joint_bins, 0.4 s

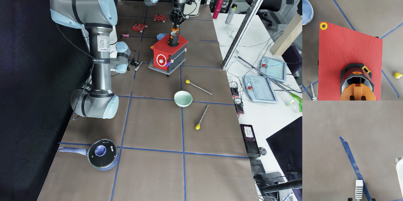R joints 5 -84 117 -54 85 197, 200 -126 81, 15 42 -89, -93 36 1, 30. L joints -44 -164 -88 -55 -121 -112, 505 -33 382, -3 -1 -100, 82 -57 -2, 12. Camera 404 -1125 1024, -3 57 -82, 100 7 1

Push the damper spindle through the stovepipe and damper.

128 128 128 128 128 128 87 129 130 128 125 128 127 0
